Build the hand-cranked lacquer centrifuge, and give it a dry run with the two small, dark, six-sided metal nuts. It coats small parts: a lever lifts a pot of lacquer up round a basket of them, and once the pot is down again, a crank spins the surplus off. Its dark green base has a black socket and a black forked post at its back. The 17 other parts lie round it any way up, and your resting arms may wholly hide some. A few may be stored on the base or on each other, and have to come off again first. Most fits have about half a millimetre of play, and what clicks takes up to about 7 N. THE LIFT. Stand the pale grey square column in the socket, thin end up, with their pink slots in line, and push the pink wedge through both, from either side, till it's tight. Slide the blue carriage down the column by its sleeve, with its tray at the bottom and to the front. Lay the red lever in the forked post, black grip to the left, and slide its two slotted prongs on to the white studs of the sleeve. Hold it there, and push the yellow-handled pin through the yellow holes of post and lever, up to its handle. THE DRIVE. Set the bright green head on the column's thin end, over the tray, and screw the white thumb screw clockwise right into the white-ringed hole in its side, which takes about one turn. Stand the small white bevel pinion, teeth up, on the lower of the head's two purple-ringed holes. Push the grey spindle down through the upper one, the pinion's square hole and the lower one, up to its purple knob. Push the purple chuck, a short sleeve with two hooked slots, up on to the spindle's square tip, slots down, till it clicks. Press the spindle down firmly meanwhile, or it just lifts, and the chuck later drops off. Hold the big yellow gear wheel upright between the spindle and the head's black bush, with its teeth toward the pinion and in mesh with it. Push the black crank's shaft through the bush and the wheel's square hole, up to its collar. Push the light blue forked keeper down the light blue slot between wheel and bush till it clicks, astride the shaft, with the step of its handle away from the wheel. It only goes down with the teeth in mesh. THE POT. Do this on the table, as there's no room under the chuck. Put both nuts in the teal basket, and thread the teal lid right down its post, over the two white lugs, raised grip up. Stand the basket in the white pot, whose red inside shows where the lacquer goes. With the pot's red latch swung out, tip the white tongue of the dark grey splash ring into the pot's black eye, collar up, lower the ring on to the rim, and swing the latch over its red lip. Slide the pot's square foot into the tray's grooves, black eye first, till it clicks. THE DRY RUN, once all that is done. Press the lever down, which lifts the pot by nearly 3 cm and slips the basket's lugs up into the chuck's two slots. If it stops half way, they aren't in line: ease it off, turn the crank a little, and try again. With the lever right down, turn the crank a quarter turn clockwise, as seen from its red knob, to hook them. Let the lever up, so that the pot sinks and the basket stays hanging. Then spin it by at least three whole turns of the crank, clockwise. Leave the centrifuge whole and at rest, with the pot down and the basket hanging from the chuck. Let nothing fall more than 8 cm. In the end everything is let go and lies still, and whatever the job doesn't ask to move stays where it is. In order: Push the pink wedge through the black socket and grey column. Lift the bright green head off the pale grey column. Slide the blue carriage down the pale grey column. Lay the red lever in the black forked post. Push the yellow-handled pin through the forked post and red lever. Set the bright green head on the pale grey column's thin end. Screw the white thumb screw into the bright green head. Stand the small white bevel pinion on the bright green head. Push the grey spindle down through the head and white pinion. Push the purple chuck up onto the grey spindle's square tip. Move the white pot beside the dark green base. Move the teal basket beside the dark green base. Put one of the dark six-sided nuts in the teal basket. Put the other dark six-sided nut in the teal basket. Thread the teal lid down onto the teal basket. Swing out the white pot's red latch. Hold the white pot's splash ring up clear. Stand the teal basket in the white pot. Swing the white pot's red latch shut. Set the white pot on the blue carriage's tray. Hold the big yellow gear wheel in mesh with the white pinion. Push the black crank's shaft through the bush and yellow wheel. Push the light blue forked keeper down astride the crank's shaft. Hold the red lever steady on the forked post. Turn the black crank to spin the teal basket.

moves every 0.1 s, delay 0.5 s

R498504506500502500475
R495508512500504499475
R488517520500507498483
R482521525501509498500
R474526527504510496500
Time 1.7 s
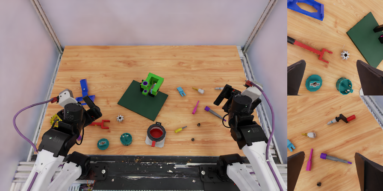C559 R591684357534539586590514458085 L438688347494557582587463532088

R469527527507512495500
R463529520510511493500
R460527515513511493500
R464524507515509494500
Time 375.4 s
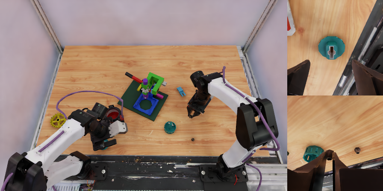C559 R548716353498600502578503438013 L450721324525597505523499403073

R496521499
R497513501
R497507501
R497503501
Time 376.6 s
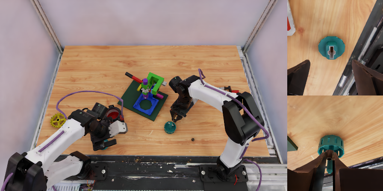C559 R535722350499600499575500434013 L450721324525597505523499403073

R497503497
R496505496
R495507495
R495508496500500501490
R495507497
R495507497500499501490
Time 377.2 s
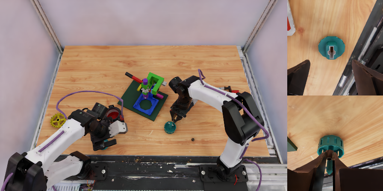C559 R534722350499600498575500434013 L450721324525597505523499403073

R495505498
R496503499
R499501500
hold
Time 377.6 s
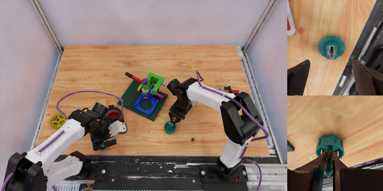C559 R533724348499600498576500435013 L450721324525597505523499403073

hold
hold
R501503500500501500490
R501506501
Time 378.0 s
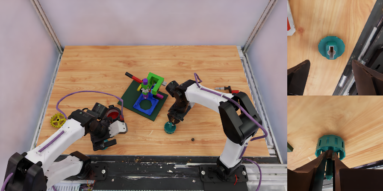C559 R532725347498600498576500435013 L450721324525597505523499403073

R502508502500502501490
R501506502
R501504503
R500501503
R500500503
R501500502
R501500502
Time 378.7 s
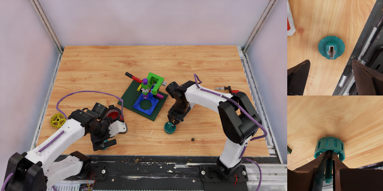C559 R532727347498600498576500435013 L450721324525597505523499403073

hold
hold
hold
R500500501500501500514
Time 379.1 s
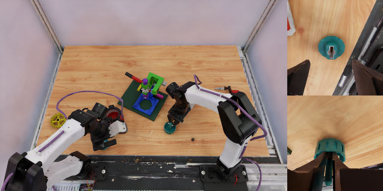C559 R532728347497600498576501435013 L450721324525597505523499403073

R500500501500501500506
R500500501500500500505
hold
hold
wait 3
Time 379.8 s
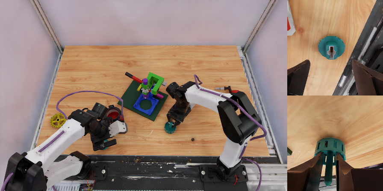C559 R532728347497600498575500434019 L450721324525597505523499403073

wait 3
R500489499
R500479498500499499500
R501464502502496499500
R502452507504493500500
R509450516510481500500
R517452523516470499500
R530465515513459496500
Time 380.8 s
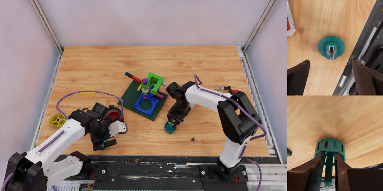C559 R531726348497600497575500434019 L450721324525597505523499403073

R538476505509452492500
R542492481499451491500
R543503463490451491500
R541509449483457493500
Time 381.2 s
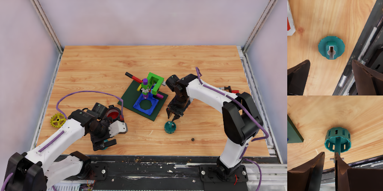C559 R531715353494600504582507443019 L450721324525597505523499403073

R539512440478462494500
R533511442477468496500
R528507447479472499500
R520511462485480501500
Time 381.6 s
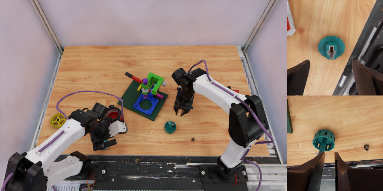C559 R540712352497600505598504481019 L450721324525597505523499403073

R513516473489486502500
R508515484494492502500
R503515491497495502500
R501511495498497501500
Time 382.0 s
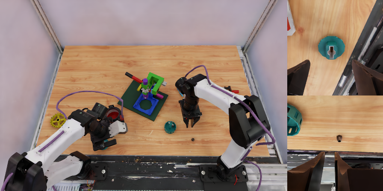C559 R551718336506598482599497515019 L450721324525597505523499403073

R501507496498498501500
R501504495
R501502494
R501502494
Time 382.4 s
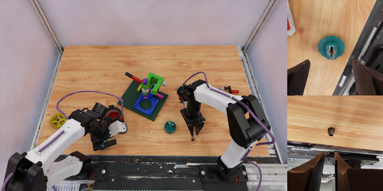C559 R554722331507597477597499523019 L450721324525597505523499403073

R502502493
R501501494
R501500496
hold
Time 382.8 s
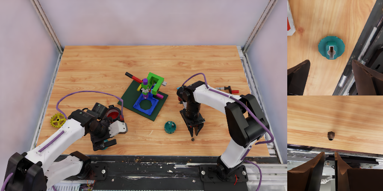C559 R554723332507597477597499524019 L450721324525597505523499403073

hold
hold
R501504500500503500516
R501509500500505499516
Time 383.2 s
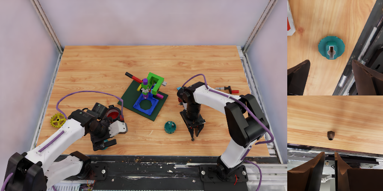C559 R554723331507597475597500525019 L450721324525597505523499403073

R501514501500508499513
R500517503500509499500
R499514504501508500500
R498513504501506500500
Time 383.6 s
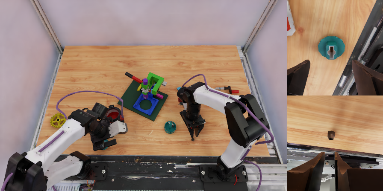C559 R554724330506597475597500525028 L450721324525597505523499403073

R497511504501505500500
R497511504501504500500
R497512503501504499500
R498512503501503499500
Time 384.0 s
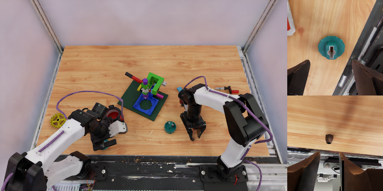C559 R555727330506596473598500520035 L450721324525597505523499403073

R498512503501503499500
R498510503
R498507503
R498504503
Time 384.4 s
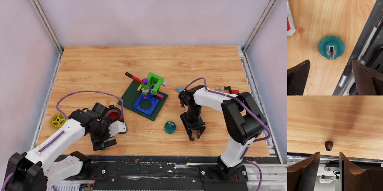C559 R555730330505596473598500519035 L450721324525597505523499403073

R499503502
R499502501
R499502501
R500502501
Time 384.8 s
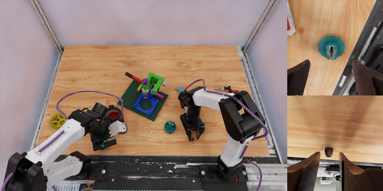C559 R555732330505596474598500518035 L450721324525597505523499403073

hold
hold
hold
R500500500500500500464
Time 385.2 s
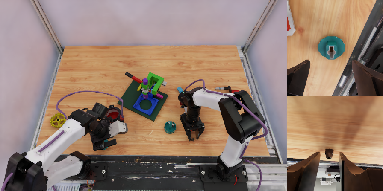C559 R555733330505596474599500517035 L450721324525597505523499403073

R500500500500500500464
R500500500500500500477
R501500500500500500487
R501500500500500500487
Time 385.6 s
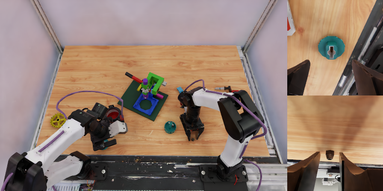C559 R554733330505596474599499516029 L450721324525597505523499403073

R501500500500500500487
hold
hold
hold
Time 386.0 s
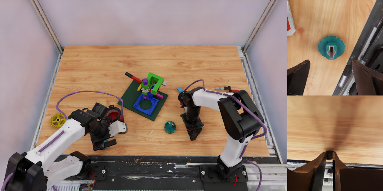C559 R555733330505596474599499516013 L450721324525597505523499403073

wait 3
R500488499
R501476498499499500490
R505461491498499499490
R508448487
R514443481502491500490
R519443473503484501490
R508457483502466500490
R495472496502452499490
R479485508500441498490
R471491516500438498490
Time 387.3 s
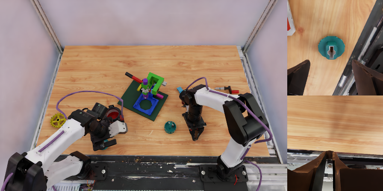C559 R556723328505596474599499516013 L450721324525597505523499403073

R465493518501437498490
R462492517501437498490
R452489521501445498490
R444485526501453499490
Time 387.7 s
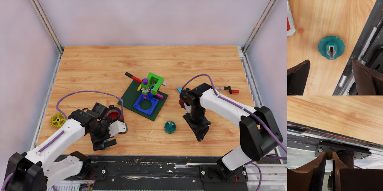C559 R553713325513597480583500556013 L450721324525597505523499403073

R446487536501470499490
R453489540501482498490
R465498538501491497490
R471505535500495497490
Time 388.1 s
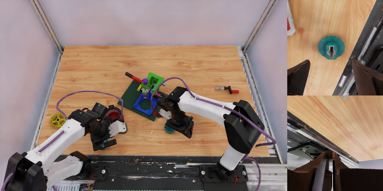C559 R542713328522597489543500590013 L450721324525597505523499403073

R485517523500496496490
R494525514499497496490
R500523506500497497490
R499520504501497499490
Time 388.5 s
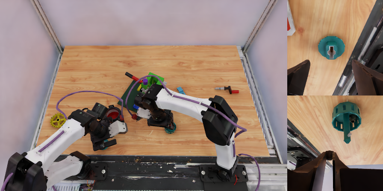C559 R522713341522597496521500598013 L450721324525597505523499403073

R499513504
R499507504
R499503504
R499501504
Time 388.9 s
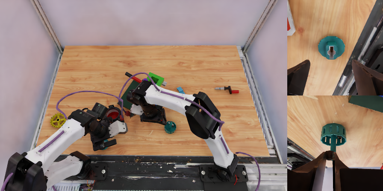C559 R519719344525597494520501598013 L450721324525597505523499403073

R500500503
R500500503
R500500503
hold
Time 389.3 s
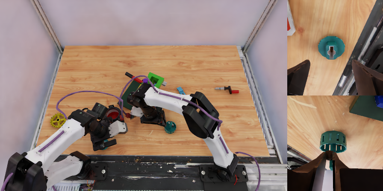C559 R519722344525597494520501598013 L450721324525597505523499403073

hold
hold
hold
hold
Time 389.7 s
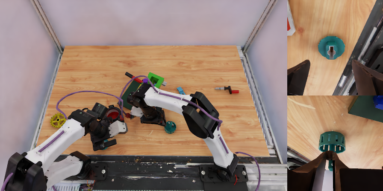C559 R519722345525597495518500598013 L450721324525597505523499403073

hold
R501502500
R503504499
R505506499500499501490
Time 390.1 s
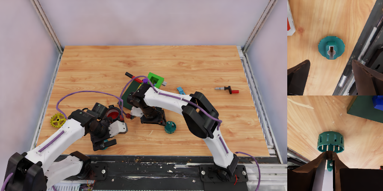C559 R520723345526596496518500598013 L450721324525597505523499403073

R507508497
R508506498501498502490
R507504499501498503490
R505500501502499503490
R502498501502500504490
R501498501501500503490
R501498501
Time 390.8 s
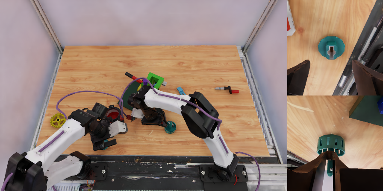C559 R521726344527596495516501599013 L450721324525597505523499403073

R501498501
R501498501
R501498501
R500498501
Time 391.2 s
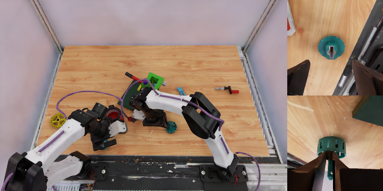C559 R522726344526596496515500599013 L450721324525597505523499403073

hold
hold
R499499499
R499498499
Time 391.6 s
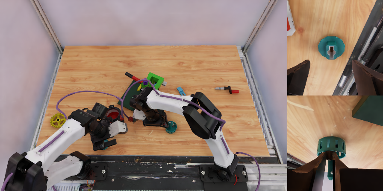C559 R522726344525597497515499599013 L450721324525597505523499403073

R499498499
hold
hold
hold
R502499499500497499490
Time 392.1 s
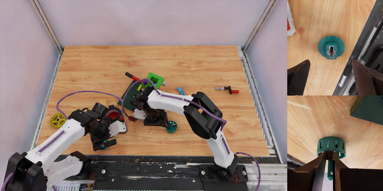C559 R523726345525597497515499599013 L450721324525597505523499403073

R505499498500493499490
R505499498500493499490
R503499498500495499490
R501499500500497499490
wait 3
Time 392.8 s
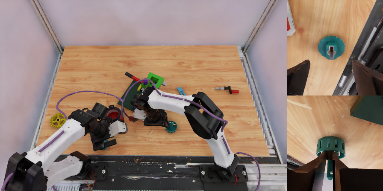C559 R524726344524597497512500599013 L450721324525597505523499403073

R502503501501500499490
R503505502500502498490
R504506502
R503505501
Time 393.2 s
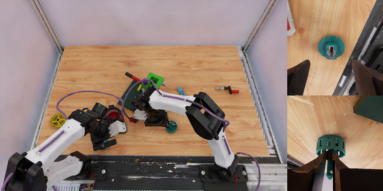C559 R524726344524597498510500599013 L450721324525597505523499403073

R502505500
R503505500
R503505500
R503505501
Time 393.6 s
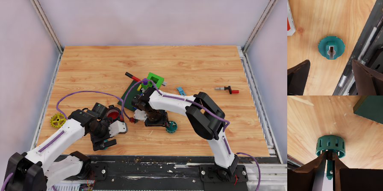C559 R524726344524597498510500600013 L450721324525597505523499403073

R503505500
R503505500
R502505500
R502504500
R501504500
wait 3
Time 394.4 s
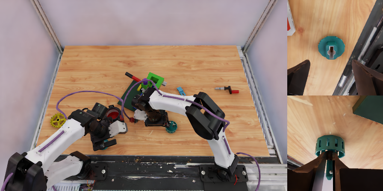C559 R524726345524597498510499600013 L450721324525597505523499403073

R500500500500500501514
R500500500500500500506
R500500500500500500505
hold
